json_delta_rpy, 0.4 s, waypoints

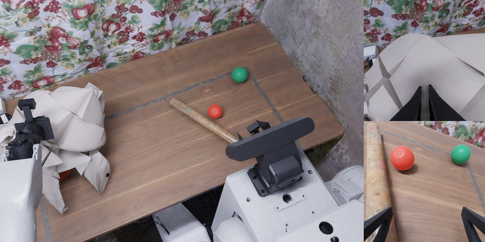R 451 -247 77, 92 -1 -38, 10 -95 28, 89. L 646 464 336, 80 -23 -56, -27 -96 0, 9. Camera -73 281 1308, 47 -21 -86, -40 -91 0

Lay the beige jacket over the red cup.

{"left": {"position": {"x": 7.5, "y": 22.8, "z": -47.5}, "rotation": {"roll": 0.3, "pitch": 2.3, "yaw": 0.2}, "grip": 0.00}}
